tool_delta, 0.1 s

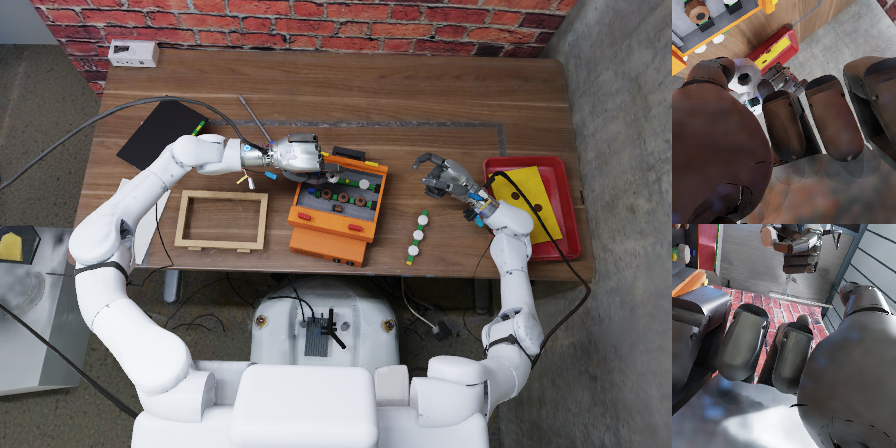R 217 1062 486, -88 -44 -18, 36 -35 -87, 37, tips -21 -133 249, -19 -179 249, -3 -137 150, 18 -140 143, 34 -152 127. L -2 1081 493, 56 82 11, 77 -57 29, 25, tips -44 149 236, -44 182 237, -19 146 142, 0 150 132, 19 159 122. Camera 1306, 1 95 32, 100 -1 0

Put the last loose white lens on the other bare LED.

R511485530499500501503t500500500i500500500 L498509492491499492487t500500500
